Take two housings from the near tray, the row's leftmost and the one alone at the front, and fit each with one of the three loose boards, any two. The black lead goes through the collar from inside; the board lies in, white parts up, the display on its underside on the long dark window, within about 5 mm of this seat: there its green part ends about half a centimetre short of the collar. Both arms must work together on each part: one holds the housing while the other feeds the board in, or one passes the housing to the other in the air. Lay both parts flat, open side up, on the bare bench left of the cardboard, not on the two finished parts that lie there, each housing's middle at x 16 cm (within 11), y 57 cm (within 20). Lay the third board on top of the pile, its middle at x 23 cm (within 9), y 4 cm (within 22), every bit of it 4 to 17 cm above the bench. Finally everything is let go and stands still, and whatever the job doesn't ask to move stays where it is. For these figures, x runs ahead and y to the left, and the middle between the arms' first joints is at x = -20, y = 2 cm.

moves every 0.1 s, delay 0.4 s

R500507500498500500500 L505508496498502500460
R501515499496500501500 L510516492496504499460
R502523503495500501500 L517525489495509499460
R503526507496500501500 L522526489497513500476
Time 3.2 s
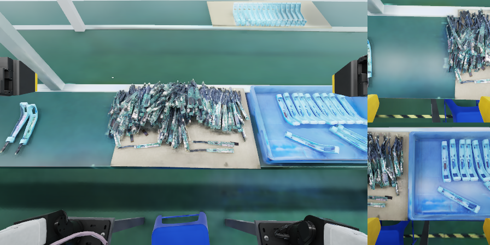C561 R589564306498588548600501501094 L412564307499588548600500501094

R506532511495500501500 L526525492500517501487
R507537513494500501500 L528526494502520500500
R505528510496500501500 L521517497502516500500
R505527512497499500460 L522516497502518499500
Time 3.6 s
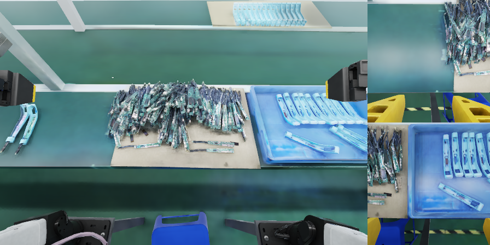C561 R589569306498590544600502501094 L414571304502591541600499498038

R507527517499499500460 L524517499503520499500
R506524514499499500467 L522514498503518499500
R507528514498499500486 L523515498503519499500
R507529518499498500493 L525517499503521499500
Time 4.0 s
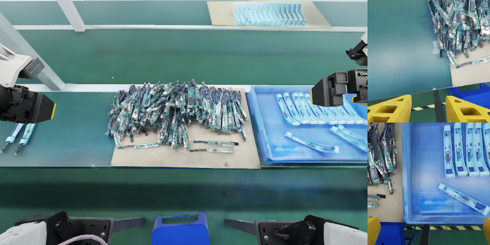C561 R590580310497592539600503500084 L420580302507592539598500482031

R506525515 L522514498502518499500
R506529514497498500500 L523515497502519499500
R507529518 L525517498503521499500
R506525515 L522514497502518498500
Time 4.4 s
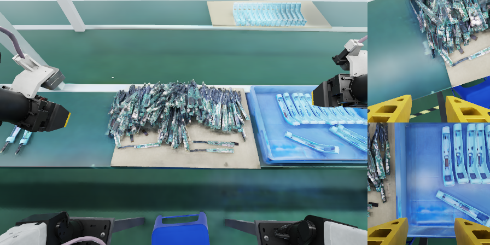C561 R592589316497592539600503501041 L426587302513592537594501465031

R507529515 L523516496502520498500
R508529519 L526519497503523498500
R506523515 L522515497502519498500
R505524512499498500500 L523517496502520498500
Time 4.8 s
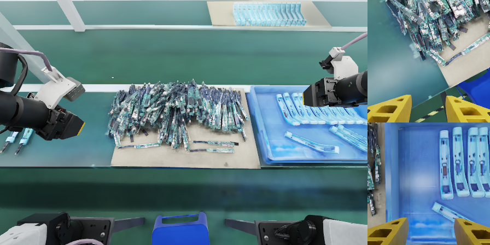C561 R594600323497593537600503502041 L432595300519593533585501447031

R506521516 L526520497502522498500
R507524517501498499500 L529529494500525498500
R506527514 L529531494499526498500
R505524511 L527533494499527498500
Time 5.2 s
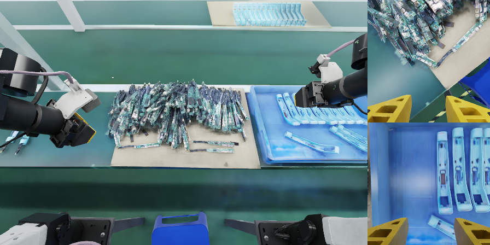C561 R596607328497593537600503502041 L437600300524592531576502435031

R505522509 L526534494500527498500
R504519506500499499500 L524531497501526498500
R504518504 L523528499502525497500
R503512502 L517517499502518497500
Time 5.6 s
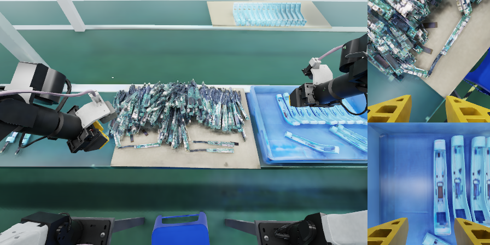C561 R598614333497592539600502503041 L444609299529592524559503419031

R503512502 L515515499503516497500
R503512502 L515513501504516496500
R503511501 L513512500502513496500
R502511500 L512511499501512497500
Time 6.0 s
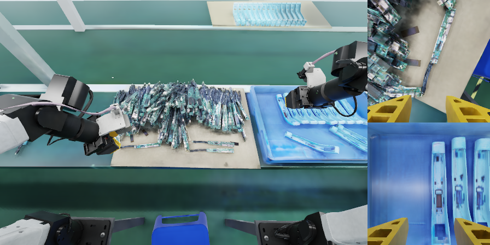C561 R598620336498592539600501503041 L449619299533593517539503408031

R502509501 L513510500502512496500
R502509501 L512509499502510496500
R502509500500499499500 L511508498501509497500
R502509500 L511507498501509497500
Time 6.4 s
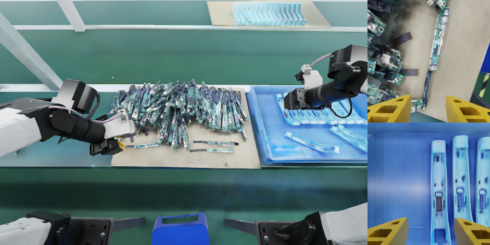C561 R599622336497592539600501504041 L451624300535592516527506404031

R502508500 L511506499501508496500
R503507501 L511506500502509496500
R503507503501499499500 L512506501503509496500
R503506502 L511505501502508496500
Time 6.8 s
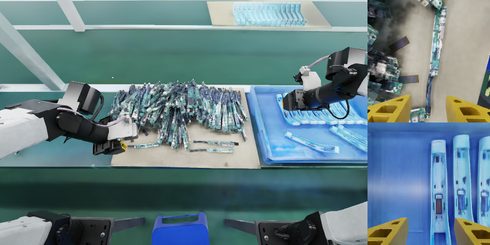C561 R599624337498592540600501504041 L452627301537592515520508402031

R502506500 L509503498500506497500
R502505499 L508501497500505497500
R502504500 L508500498500504496500
R502503500 L508500498500503496500
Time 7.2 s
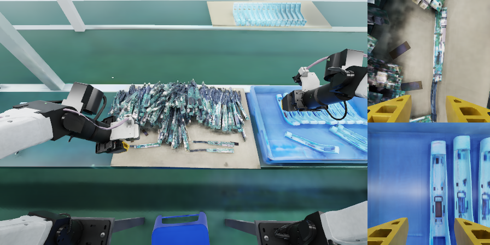C561 R599625338498591541600500504041 L453629303538591516514511402031

R502503500 L508500498500503496500
R502503500 L507500497500502497500
R502502500 L504501497
L502500498
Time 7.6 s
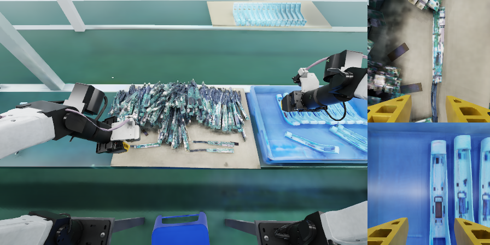C561 R599626337498591541600500504041 L454629303539591515512511401031

hold
hold
hold
hold
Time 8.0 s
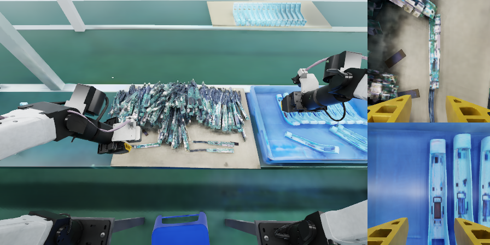C561 R599627337498591540600500505041 L455629302541590514510511401031

R500507495498500501500 L509500497500503500500
R501514490496501501500 L517500493500506500500
R500513490496501501500 L515500494500505501500
R500513495498500501500 L511506496498500501500
R501510499501500500500 L508511498498496501500
R501510499 L507515497496494502500
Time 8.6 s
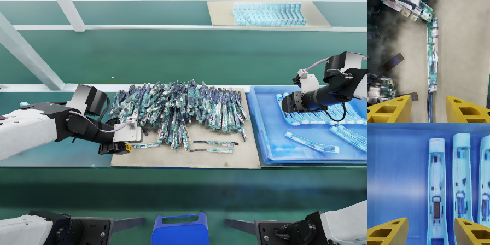C561 R600627337498592540600500505041 L457629301542590513508511401031

R500508498 L503513497495493503500
R500506500 L499511501497493503500
R500505502501499500500 L496510504499493502500
R500505502 L495511504499494502500
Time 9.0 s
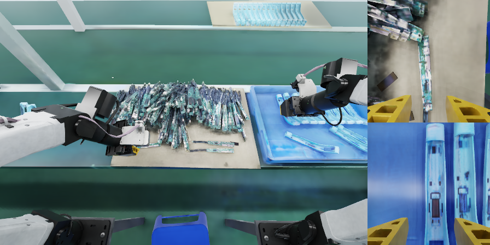C561 R600632335498592539600500504041 L463631299544589512503511401031

R499506501501499500500 L495512503499495503500
R499505501 L495510503499495503500
R499503500 L496506504500496502500
R499502499 L497503505501496502500
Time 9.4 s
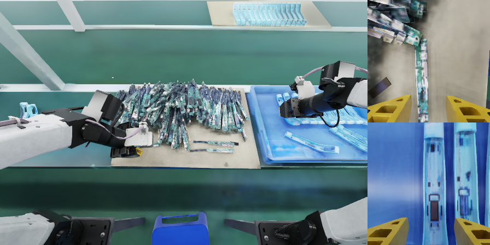C561 R601633336499592539600500504041 L464633300543589512507510401031

L497503504500497502500
L496503503499497502500
L496503502499497502500
L496502502500497502500
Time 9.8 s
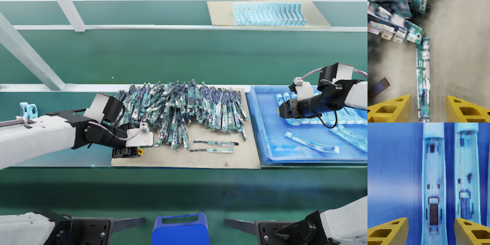C561 R601635336499592540600499505041 L464635301543589514508511401031

L497502502500497502500
L496502502500497502500
L497502502499497502500
L498501501
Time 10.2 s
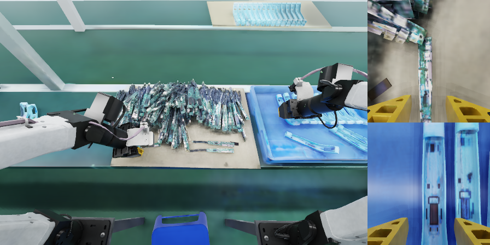C561 R601635336499592540600499505041 L464635301543589514509511401031

L498501501
hold
hold
hold
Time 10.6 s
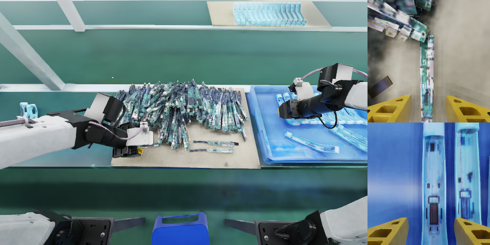C561 R601635336499592540600499505041 L463636301542590515511511401031

R498507497499500501500 L499505497498501500500
R497514494497500502500 L498510494497501501500
R497516495498500501500 L498513495
R499513499 L499513497
R500509500500501500500 L500512500500500500500
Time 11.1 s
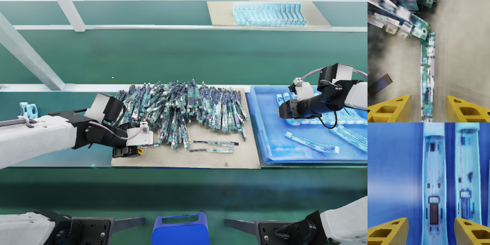C561 R601635336499592540600499505041 L463636301541590515511511401031

R501507500500501499500 L500512500501500500500
R502507499 L499511499500500500500
R501506498 L497511497500500501500
R501507497497501499476 L496511495499500502470
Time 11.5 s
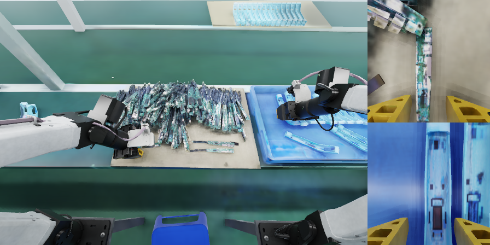C561 R600638336497591541600501505041 L463639302541590514511510401031

R501508496497501500476 L495511494498500502470
R501505497498501499488 L495510495498500503488
R501504498499501499493 L495510495498500503488
R501504498499501499493 L495507492499501502488
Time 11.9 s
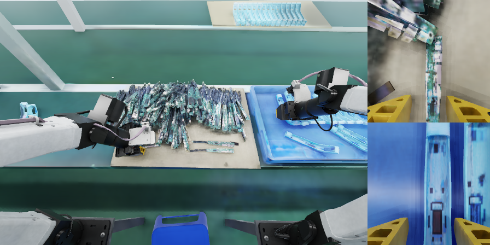C561 R600638337497591542600501505028 L465639303543589517512513401013

R501504498498501499493 L495504490500501502490
R499494502501500499490 L495500487502501501490
R498484507503500498490 L496495484503501501490
R498468511505500497504 L500481485506502499490
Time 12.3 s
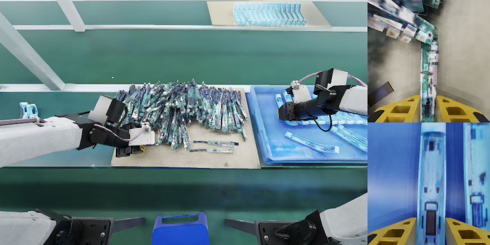C561 R600639337497591542600501505024 L465639303543589517512513401013

R500452515508501497500 L506467490510502497490
R501434519510501496500 L510445503513501495490
R503420523512502496490 L511431512514499493490
R502424518509502497490 L509435505507498496490
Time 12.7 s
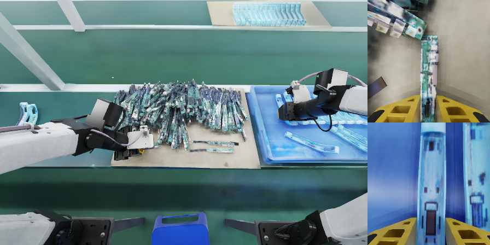C561 R600639336497591541600501505024 L463638299543589518511515402013

R500436509506502498504 L508440495502497497490
R497459499501501499500 L506449494499490498490
R496474494499501500500 L505451503500482497490
R497478499501501499490 L503453513500476496490
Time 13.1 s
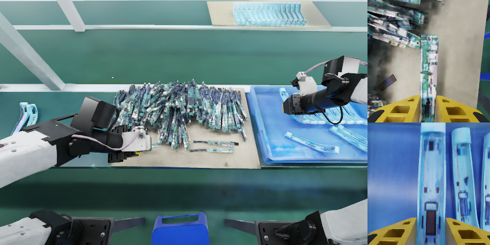C561 R600627338498591542600500506024 L464626298544586524511521403013

R499476505504501498490 L500457516499472496490
R500475509506501498504 L497464520498471497490
R500475509506501498500 L496470522497471498490
R500475509506501498500 L495478526497471498490
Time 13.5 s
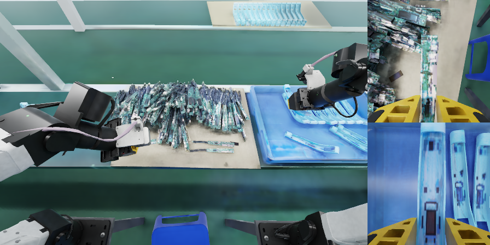C561 R599621334496593535600502505024 L465612295540588524523516404013

R500475509506501498490 L494485528496471499490
R500478507506501498490 L494488530497471498490
R500485504504501499504 L494489533499470498490
R500494502 L495488535500470497490
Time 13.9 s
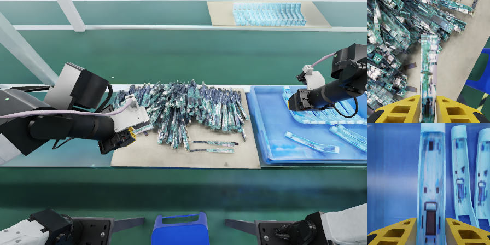C561 R599620334496593535600502505024 L464605301532590530549511413013

L495487538502470497490
R499501499500500500490 L495487541503471496490
L494487542503471496490
R500502499500500500504 L494486543504471496490
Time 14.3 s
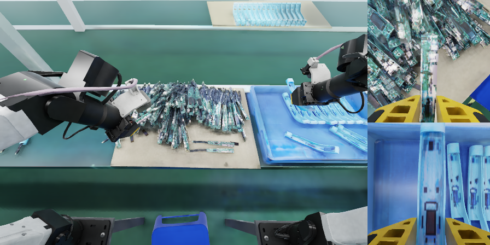C561 R599615336498591541600500505024 L463605307524592532568507427013

L494486542504471496490
L494486531505478496490
R500501499500500500490 L493486529505479496490
R500501499500500500504 L493486528505480497490
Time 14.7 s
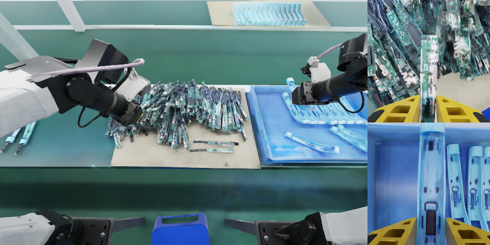C561 R599615336498591541600500504024 L463606318516592535585505447013

L494486526505483497490
L493487523504484497490
L493487521504485498490
R500502499499500500490 L494487520504486498490
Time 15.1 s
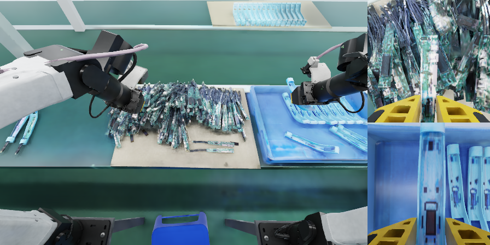C561 R599615336498591541600500504024 L462606327509592538595503469013

R500502499 L493488516503488498490
R500502499499500500504 L493488515503489498490
R500502499 L493487515503490499490
R500502499 L493488515503490499490
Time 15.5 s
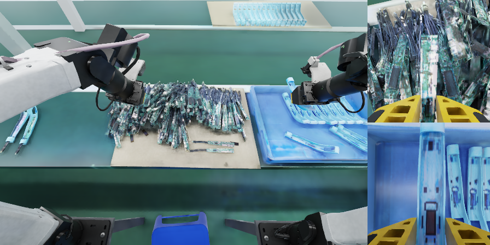C561 R599614336498591541600500504024 L462606332505592540598502482013

R500502499 L492489515503489499490
R499502499 L493489512503491499490
R500502499 L493489510503493499490
R500502499 L495488508504496500490
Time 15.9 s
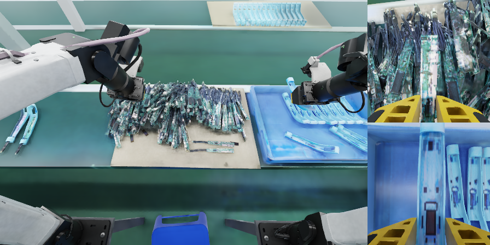C561 R599614336498591541600500504024 L461606334503592540599501490013

R499502499500500500490 L495488508504497500490
R499502499 L495488507503498500490
R500501500500500500504 L496488507503498500490
L496490506503498500490
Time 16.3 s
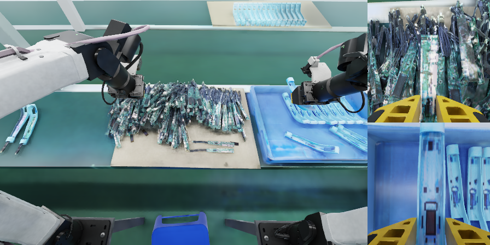C561 R599614336498591541600500504024 L460606336501592540600501496013

L497494503
R500499501500500500490 L498497501
L499497501
R500499501500500500504 L500497500
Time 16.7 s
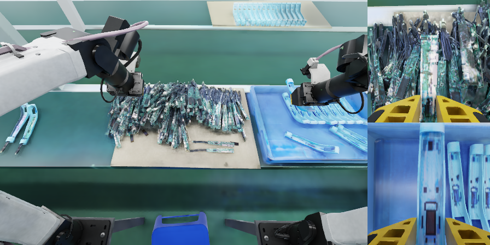C561 R599615336498592540600500504024 L460604337500591542600501498013

L501497500
L501497500
R500499501500500500490 L501497500
L500498500
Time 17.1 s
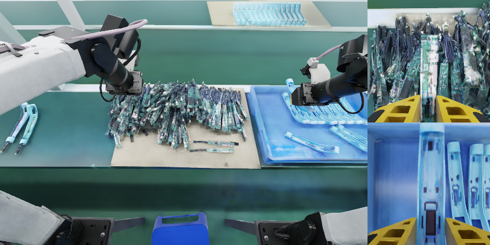C561 R599615336498592540600500504024 L459604338499591542600501499013

R500499501500500500504
hold
R497499496500499500500 L498510494497500501490
R493498491500498500490 L496521489495500502490
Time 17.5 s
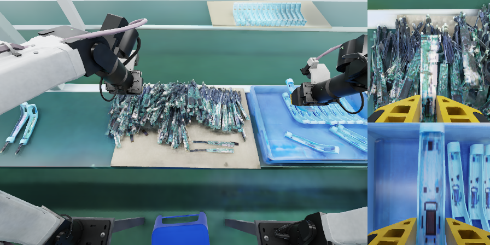C561 R599615336498592540600500504024 L459604338499591542600501499013

R486498483500494500490 L495532488494500502490
R480497475500490500504 L495542487494500502490
R476498471500485500500 L498538493497500501490
R473499471500481500500 L499535496498500500490
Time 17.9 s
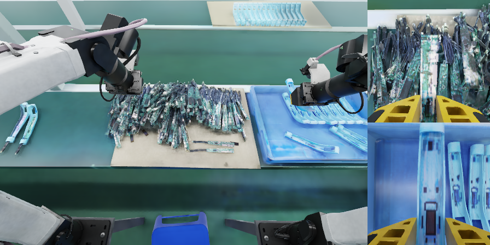C561 R598615336498592540600500505024 L459604338499591542600501499013

R471500471500478501500 L500530498
R470501471500477501500 L499529497498501501490
R470501471500476501500 L500525499498501500490
R469501471500475501500 L500521499498500500490
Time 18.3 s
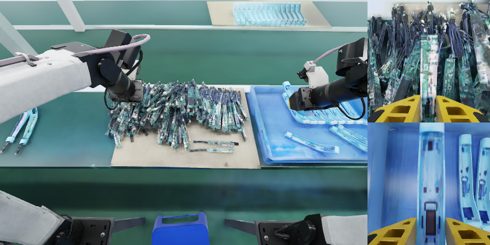C561 R593613329496591540599498514024 L459612337499591542600501499013

R469502472500475501490 L500518498497501501514
R470502472500475502504 L499519495496501501514
R470502472500475502500 L498519494496500501512
R470502472500475502500 L498519494496500501500
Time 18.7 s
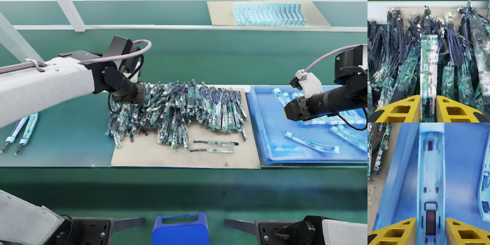C561 R586612322489592539595498531024 L459614338500589545600500499013

R469503473500474502490 L501507497498501500500
R469503473500474502490 L503494501501501499500
R468505474499474502504 L501484489501502499540
R468505474499475502500 L498475478501504500540
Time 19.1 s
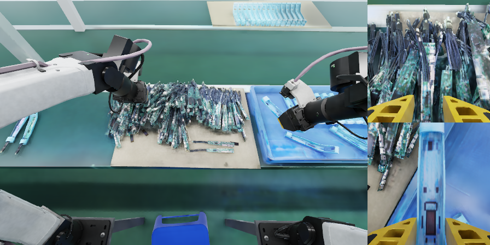C561 R577611313481592534584498554024 L460614339501589546600499499026

R476505480499481503500 L499474479502504499519
R477505482499482503500 L499482471503508500500
R476506482499482503500 L498496461500512502500
R476506481498483503500 L499503460498514502500
